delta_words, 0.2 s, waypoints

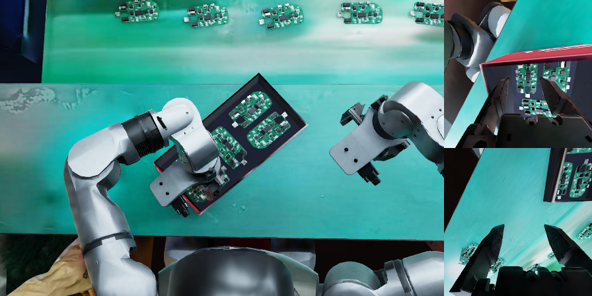R 198 717 70, -13 99 -11, -64 0 77, 65. L -71 805 -5, -3 95 -33, -59 25 77, 51. Camera 849, -4 100 8, 100 4 0

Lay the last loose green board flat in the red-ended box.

R right 0 tipaway 0 open 1 L right 1 up 30 away 4 tipaway 2 close 1
